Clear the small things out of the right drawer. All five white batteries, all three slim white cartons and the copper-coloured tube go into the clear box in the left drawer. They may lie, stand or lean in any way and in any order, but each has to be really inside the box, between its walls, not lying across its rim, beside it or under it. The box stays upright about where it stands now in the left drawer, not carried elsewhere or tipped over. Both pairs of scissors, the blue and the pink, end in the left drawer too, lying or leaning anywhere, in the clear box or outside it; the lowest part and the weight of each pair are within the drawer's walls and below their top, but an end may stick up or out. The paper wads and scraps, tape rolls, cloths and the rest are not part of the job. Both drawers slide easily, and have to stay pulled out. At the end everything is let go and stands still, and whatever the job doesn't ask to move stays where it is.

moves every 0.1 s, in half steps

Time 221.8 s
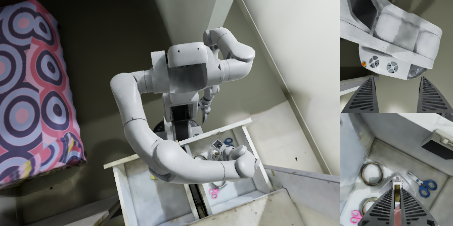C577 R571743244500600501570499571013e494634240 L563835318491592461456531584119e570685400 E500528

hold
hold
hold
R500498500500498500514
R500498498500498500512
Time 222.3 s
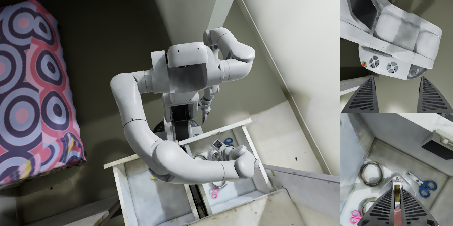C577 R571743244500600501570499571018e494634239 L563835318491592461456531584119e570685400 E500528

R500460498500498500511
R502424500
R500406498
R499404496
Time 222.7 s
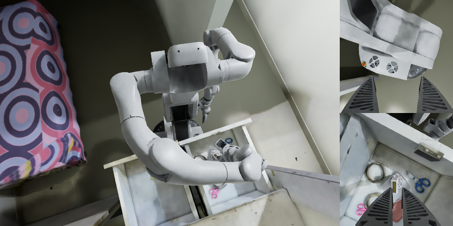C577 R571729245500600501570499572024e493628240 L563835318491592461456531584119e570685400 E500528

R501440496
R501478496
R500494500
R500496502
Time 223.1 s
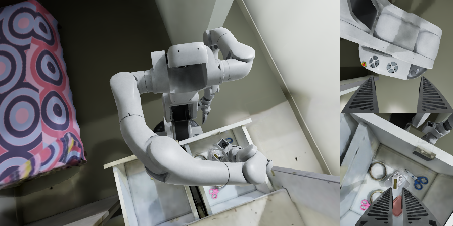C577 R571724244500600500570500572024e493625241 L563835318491592461456531584119e570685400 E500528

R500496502
R499498504
hold
hold
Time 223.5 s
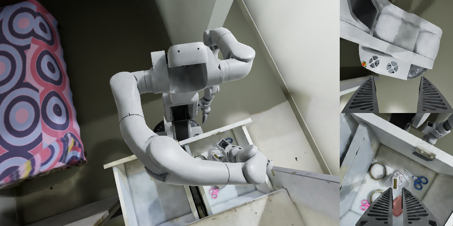C577 R571724244500600501570499572024e493625241 L563835318491592461456531584119e570685400 E500528

hold
hold
hold
hold
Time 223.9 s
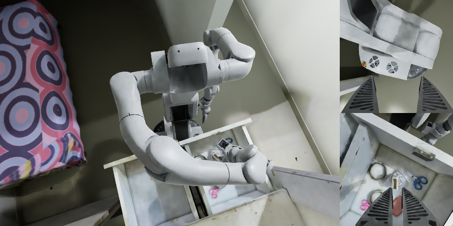C577 R571724244500600501570499572024e493625241 L563835318491592461456531584119e570685400 E500528

hold
hold
hold
hold
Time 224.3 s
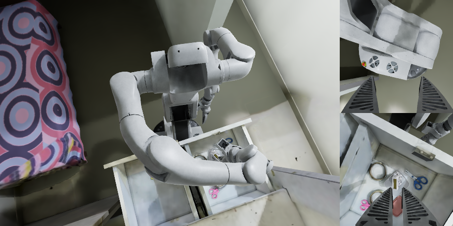C577 R571724244500600501570499572024e493625241 L563835318491592461456531584119e570685400 E500528

done
